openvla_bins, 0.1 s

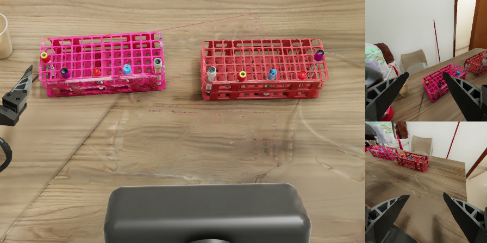R 402 89 766, -34 -38 86, 91 -37 20, 82. L -291 -102 778, 32 -71 63, 91 41 1, 82. Camera 852, 2 -46 -89

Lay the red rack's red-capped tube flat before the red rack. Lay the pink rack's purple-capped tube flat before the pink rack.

128 128 128 128 128 128 255 137 125 132 128 131 123 255
